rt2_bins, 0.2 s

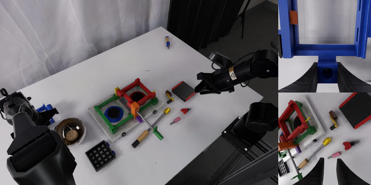R 192 -201 177, 49 26 -83, -47 -72 -51, 19. L 481 340 47, 13 0 -99, 6 -100 1, 26. Camera 0 227 697, 49 -37 -79, -60 -80 0

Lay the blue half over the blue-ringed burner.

0 128 128 128 128 128 128 208 129 128 128 128 128 128 226
